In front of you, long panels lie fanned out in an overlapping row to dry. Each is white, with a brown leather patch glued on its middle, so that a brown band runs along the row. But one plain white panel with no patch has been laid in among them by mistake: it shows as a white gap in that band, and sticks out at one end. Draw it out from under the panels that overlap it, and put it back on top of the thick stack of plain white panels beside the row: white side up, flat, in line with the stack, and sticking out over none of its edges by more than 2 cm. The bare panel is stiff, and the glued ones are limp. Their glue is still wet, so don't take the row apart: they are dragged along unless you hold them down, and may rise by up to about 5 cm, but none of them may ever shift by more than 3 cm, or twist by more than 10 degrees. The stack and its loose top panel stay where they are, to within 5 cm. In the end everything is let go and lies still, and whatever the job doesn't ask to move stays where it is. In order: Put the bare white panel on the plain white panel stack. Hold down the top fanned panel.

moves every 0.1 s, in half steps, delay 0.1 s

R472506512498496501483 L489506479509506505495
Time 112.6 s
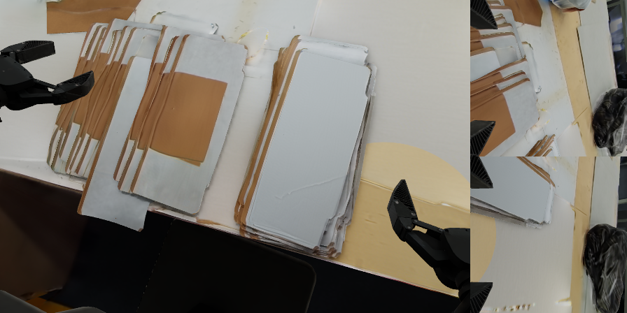C573 R552625276505559580600501492108e506611162 L403624336548559565579502439108e362612221

R448512525497494499483 L476512456518514512495
R440510528499492498486 L470524446514512511500
R438512529498490501477 L468528446514510511493
R434514529496490500483e516500506 L469526444518512512495e469416398
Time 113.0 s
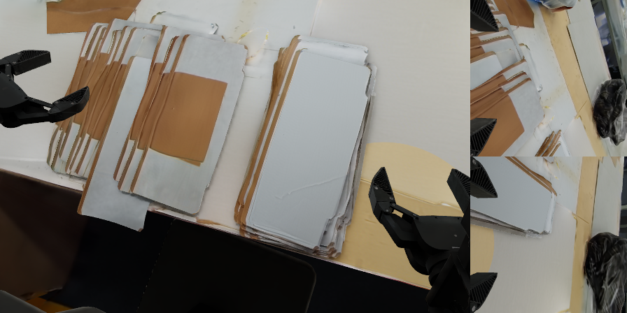C573 R543627280503561580600501496090e506611163 L400625330550554568573516433104e361605206

R440510528497492499487e517500508 L468528446514510511500e453410418
R438510529499490498478 L464530443513514514493
R435512531498490501482 L469524444517516514494
R439512526498492501487 L467528449515510513495e473426457
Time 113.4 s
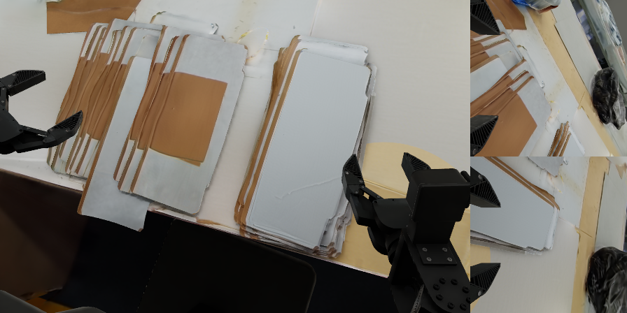C573 R532630285499562578600501501067e509612165 L395628320553548570564531430098e356590190

R440508528497492499479 L469524448514510511493e461424471
R435512531497490499482 L474524439515516513494
R439508531500490500487 L471526447515514513500
R440512528497492499478 L468524451516512513493e470450496
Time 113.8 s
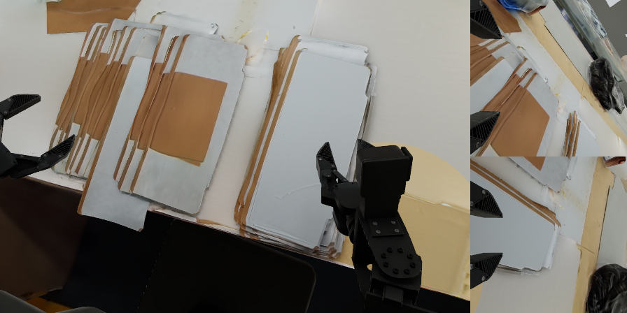C573 R519633291494564577600500507045e509614170 L390631310556544570554546429091e352578184

R438514527497492499482 L469522448518512512495e460446502
R438510527498492501487e508508529 L476526445514514511500
R439514525498492501479e509508531 L475524448514514511493
R438514527497490499482 L473520448519516514494e472474512
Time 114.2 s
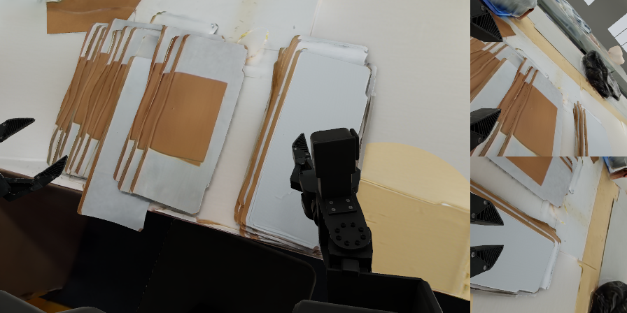C573 R508636296491565575599500512025e510616176 L385634300559539571543559432086e348571183

R441514524497490499487 L469518454516512513495e465470515
R439514525497492499486 L475522448514514511493
R436518523497492499489 L474520446518516512495
R437514521498492501495 L470518456518512512500e489500509
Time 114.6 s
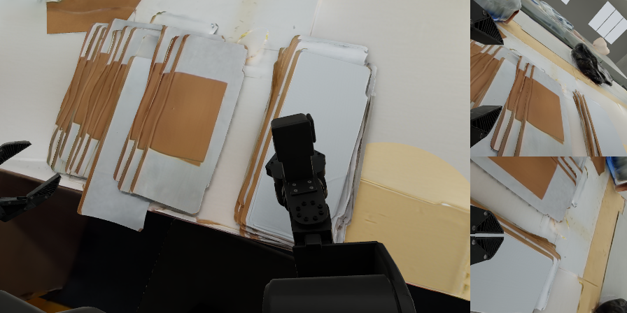C573 R496639300487567573598500517002e509617182 L380638289564534569530571437079e344568185

R439516520497492499500 L469516459518510512493e491500508
R433518522497492499500 L473516448519516514494
R439516520497492499500 L473514457516514513495
R438516518497492499500 L471514464517510510493
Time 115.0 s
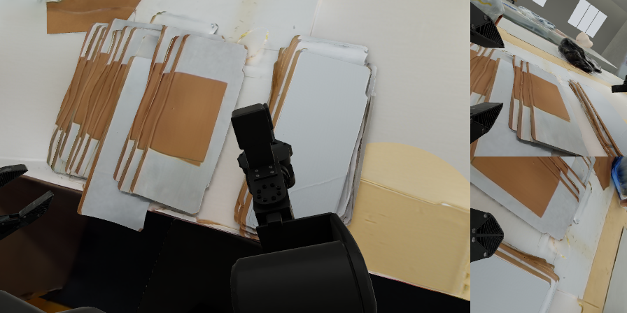C573 R483643304484569571597500523000e506619188 L375641279568531567517582445072e343569186

R436520519497492499500 L472516462522512510495
R439518516497492499500e496502530 L474516465520510511500e491500508
R439518516497492499500e497502532 L475514474520510511494e481486511
R438520518497492499500 L486522463517518514494
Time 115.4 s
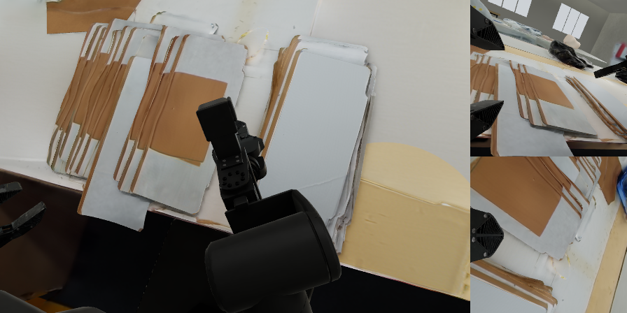C573 R471647307481571568596499528000e503619194 L370644272571526565507590457067e345573187

R438520514496492500500 L485522471516514511495
R438520514496490500500 L485526480518512512500
R437524516497490499500 L487540475521514513500e480498520
R441522515497492499500 L491538475517514510500e478496520
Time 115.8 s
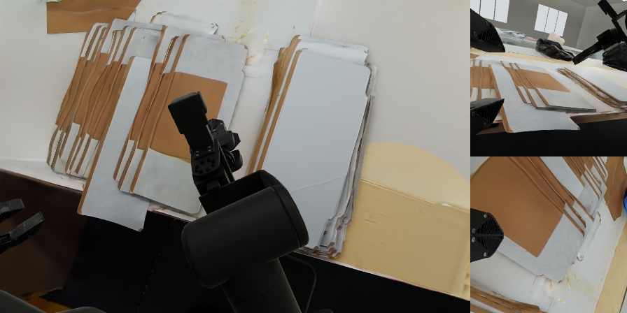C573 R459652310477573565594500533000e500620200 L366649266575524561494595469062e343573189

R442524512497492499500e495498533 L499550478515516509500
R443524514497494499500e499496533 L500556491516514511500
R451526513497494497500 L505550502515512509500
R466514508 L503530503511506504500
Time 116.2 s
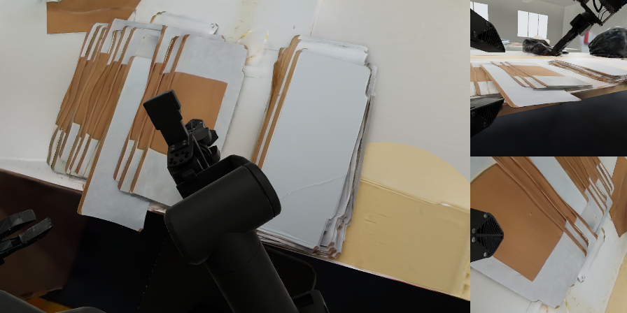C573 R448657312475574562593500538000e498619205 L366659262579523556484597482062e340576193

R476516506 L503526503508506503500
R483522505 L503528503509508505500e489510520
R483524501e517498508 L504526505509506505500e489510520
R486518502e523498512 L504522500506506504500
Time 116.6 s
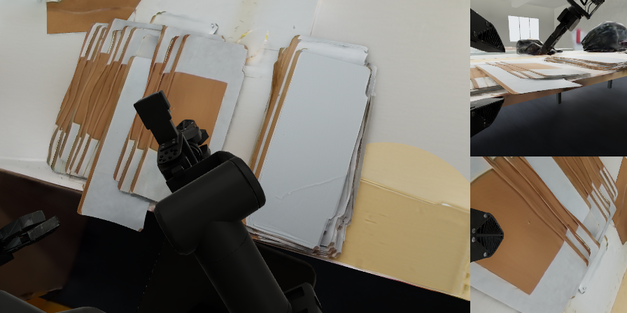C573 R442661313474575561592500539000e497619207 L366665263581522554480597489062e340579196

R495516504 L504518498503506503500
R493512503 L503514503505504502500
R494512501 L503512503
R494510502e519498509 L503512501503502503500
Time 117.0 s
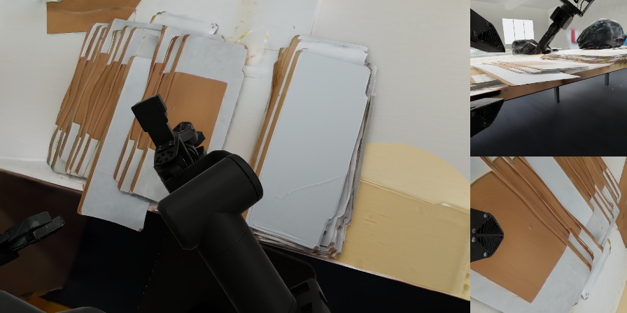C573 R441664313474575561592500539000e499619209 L366668263582522553478597493062e339581198

R493508503e523496512 L501512502503504503500
R497510503 L503512501503504501500
R496506502 L503508501
Le491496508
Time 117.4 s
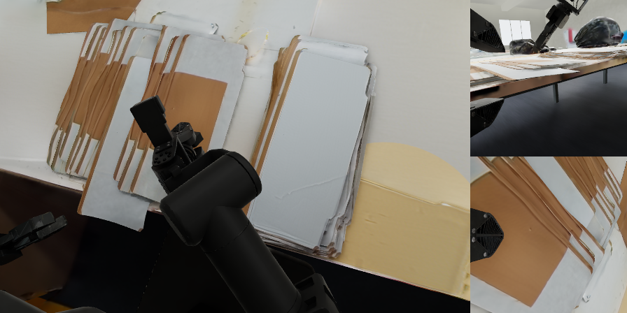C573 R439665314474575561592500539000e501618211 L367670263583522552477597495062e340583199

Re512498503 Le492494506
Re512498503
R503500501
R500500500
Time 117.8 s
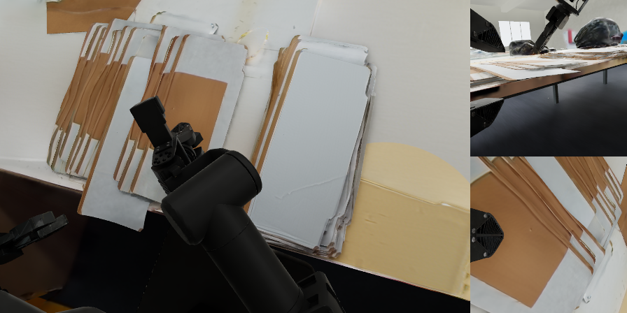C573 R439666314474575561592500539000e502618211 L367670263583522552477597496062e339583200

hold
hold
hold
hold
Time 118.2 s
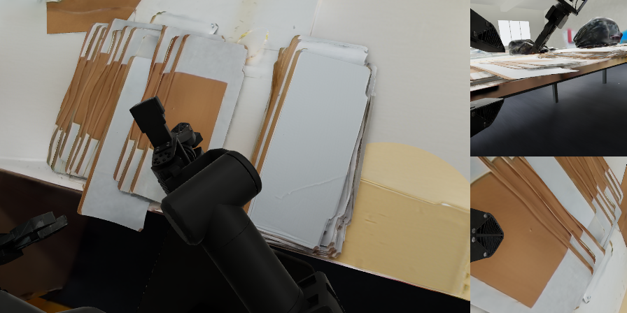C573 R439666314474575561592500539000e502618211 L367670263583522552477597496062e339583200

hold
R506504498 L520506511506500493494
R509508496 L544512520510500487494
R510508493 L555514526509502485489
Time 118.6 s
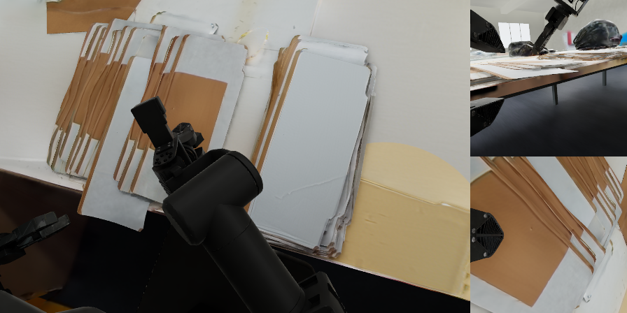C573 R440666314474575561592500539000e503618211 L369671264583519552479598498060e339585201

R508508492e527496501 L552514523507500486492
R504506494e527496506 L533508516506500489494
R509506500 L530504513503500492487e502512514
R506506499 L529504516503500497488e498506512
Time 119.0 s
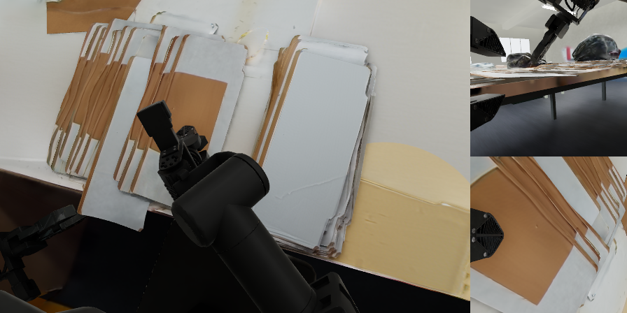C573 R441667313474575561592500539000e507618211 L377673267585510552487599502050e342591205

R503508497 L523502512503500497491
R503508497 L519500514503500497485
R501506497e518496507 L518500512503500497487
R502508499e521494508 L517500510501500497491
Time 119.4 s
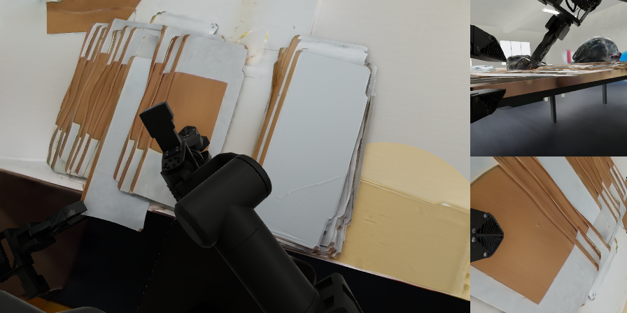C573 R442669312474575561592500539000e508617211 L381674270585508552489599503035e342592207

R503506503 L517500508
R503504501 L515498509
L511498506503498497500
R500506500 L508498503503498497471e494500507
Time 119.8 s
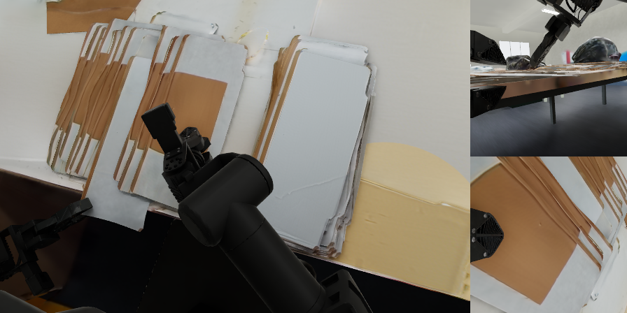C573 R442670312474575561592500539000e510617213 L383674271585507551490599503029e343593207

R497510499e516494506 L504500500502500499471e492496506
R500510500e519494509 L501502497500502500479
R503504501
hold
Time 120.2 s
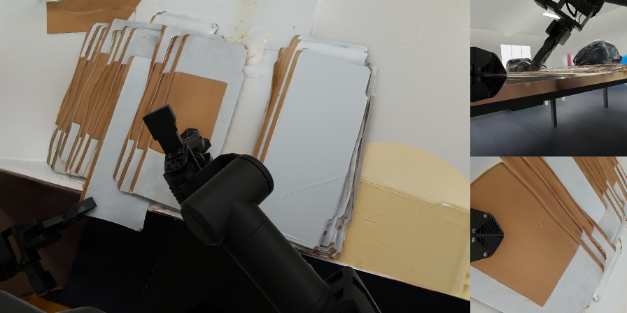C573 R442671312474575561592500539000e512616214 L384674272585505552491599504002e342593208

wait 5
R500504500
R500506500
R502510499
R503510501
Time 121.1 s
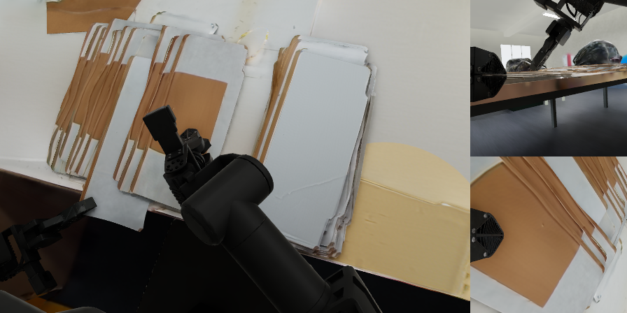C573 R442672312474575561592500539000e512616214 L384674272585505552491599504002e342593208

R504510498
R504510498
R503512497
R503510497
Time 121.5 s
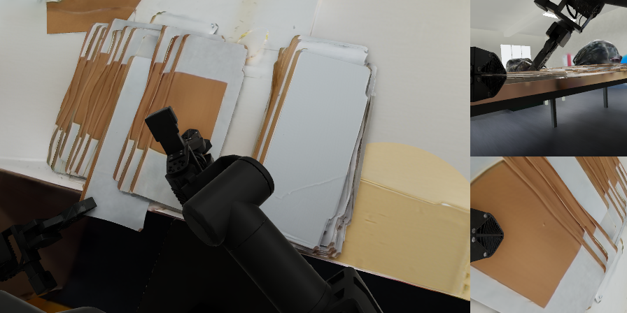C573 R442673312474574562592500539000e513616214 L384674272585505552491599504002e342593208

R503510497e510496502
R503512497e510496502
R503514497
R504514494
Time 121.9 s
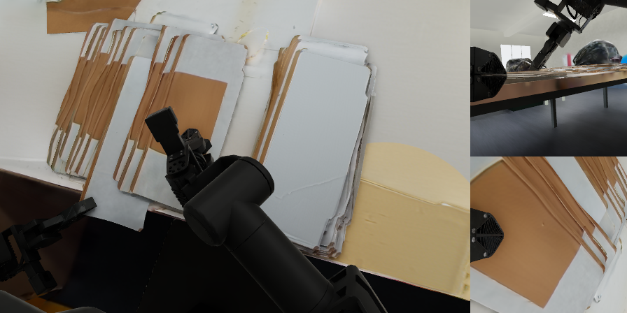C573 R442673313474574562592500539000e514616214 L384674272585505552491599504002e342593208

R504512494
R504512494
R504512494
R504514494
R504514494
R504514494
R504512494
R504512494 L489498494
R504512494 L477494486
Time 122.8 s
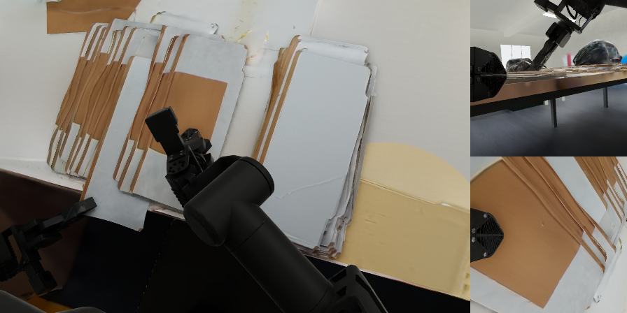C573 R442673313474574562592500539000e514616214 L384674272585505552491599504002e342593208

R504512494 L456492480
R507514495 L442490477503500501499
R509514496 L427488488503496501499
R510514498 L421484495502490499499e475482517
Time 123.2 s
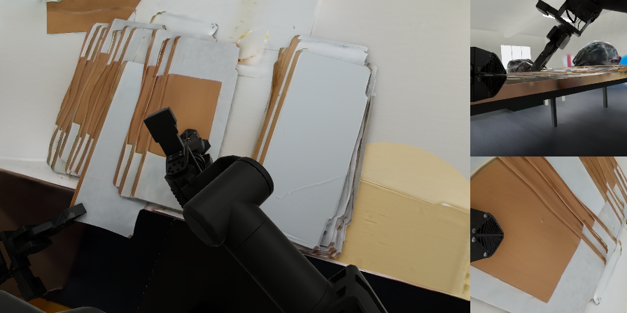C573 R441673312473574562592501539000e514616214 L376673268585505552491599505002e341592209

R512514497 L444486502501492502499e478484514
R512514497 L451484504500490500499
R512514497 L445482509502486499499
R512512497 L437482510502486499499
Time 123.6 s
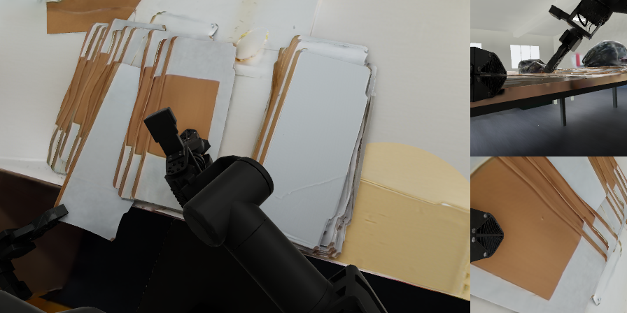C573 R441673312473574562592501539000e514616214 L366671267581505558491599504002e338590210

R512512497 L461486510503492501499
R510514498 L469486514503490501499
R509514496 L468486516503488501499
R509514496 L469486514503488501499e489488500
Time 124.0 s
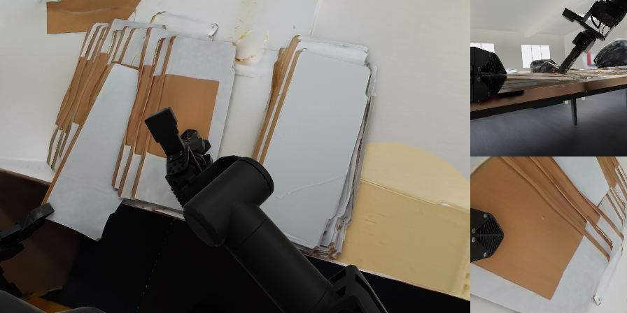C573 R441673312473574562592501539000e514616214 L358669269577506563490599503002e337589210

R509514496 L474488511502490499499e490488502
R509512496 L479490507500494500499
R509512496 L480490509
R509512496 L481490511503494501499
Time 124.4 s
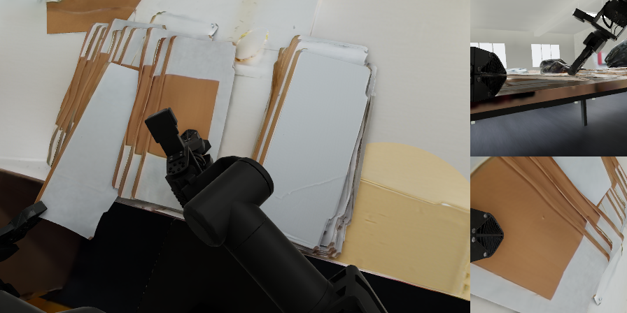C573 R441673312473574562592501539000e514616214 L355668269573506568490599502002e336587210

R509512496 L480490513503494501499
R509512496 L479490511503494501499
R509512496 L482490510503494501499
R509512496 L486492508
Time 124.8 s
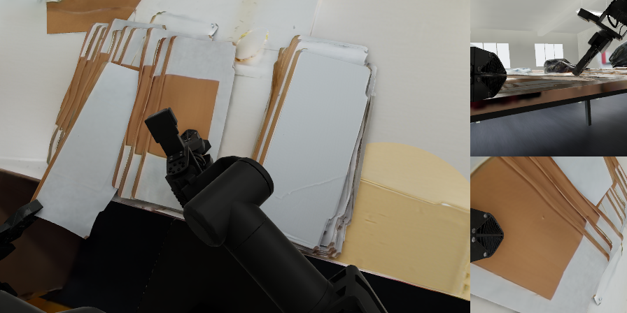C573 R441673312473574562592501539000e514616214 L352668270571506570489599502002e336587210

R509512496 L492494506
R509512496 L494494507
R509512496 L494494507
R509512496 L494494507
R509512496 L496494506
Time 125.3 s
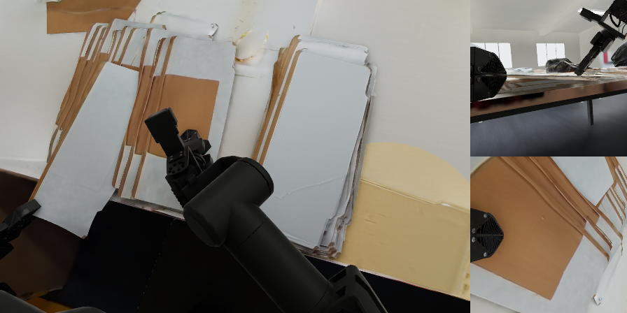C573 R441673312473574562592501539000e514616214 L351667271571506570489599503002e336587210

R509512496 L499496503
R509512496
R509512496
R509512496
R509512496 L500498504504498498499
R509512496 L499498507506496498499
